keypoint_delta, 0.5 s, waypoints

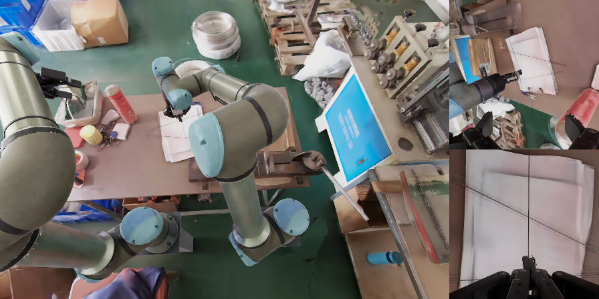R -216 841 608, 0 100 -2, -94 0 -34, 1. L -508 554 518, 64 70 30, -75 66 7, 88. Camera 935, 0 89 46, 100 0 0

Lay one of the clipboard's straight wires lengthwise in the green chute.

R683438471492500507501500510 L500500500
